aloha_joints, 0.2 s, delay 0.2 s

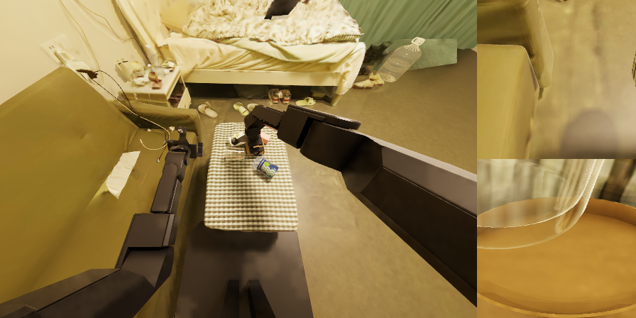R joints -58 0 78 -30 -20 60 53, 626 -62 48, 4 -17 -98, 98 17 1, 87. L joints 6 -8 -1 86 0 0 -34, 608 260 101, 84 7 -53, 0 -99 -14, 99. Torso joints 160. Base. Camera 218 23 617, 51 0 -86, 0 -100 0
[0.101, -0.138, -0.017, 1.492, 0.002, 0.005, -0.592, 0.99, -1.016, -0.006, 1.356, -0.517, -0.349, 1.039, 0.925, 0.87, 0.160, 0.000, 0.000, 0.000]

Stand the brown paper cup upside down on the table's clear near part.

[0.101, -0.138, -0.017, 1.492, 0.002, 0.005, -0.592, 0.99, -1.013, -0.013, 1.360, -0.512, -0.345, 1.039, 0.918, 0.79, 0.160, 0.000, 0.000, 0.000]
